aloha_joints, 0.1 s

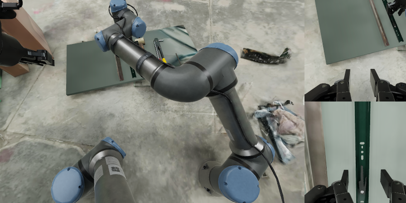R joints -48 -143 -45 -81 90 27, 705 151 92, 0 -1 -100, 24 -97 1, 50. L joints -46 -54 -112 -83 72 39, 374 357 410, 47 1 -88, 0 -100 -1, 31. Camera 75 8 754, 41 -1 -91, -1 -100 0
[-0.811, -0.934, -1.947, -1.454, 1.250, 0.685, 0.36, -0.842, -2.503, -0.793, -1.418, 1.574, 0.465, 0.57]

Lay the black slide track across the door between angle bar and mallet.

[-0.811, -0.934, -1.947, -1.454, 1.250, 0.685, 0.36, -0.849, -2.381, -0.850, -1.461, 1.568, 0.465, 0.57]
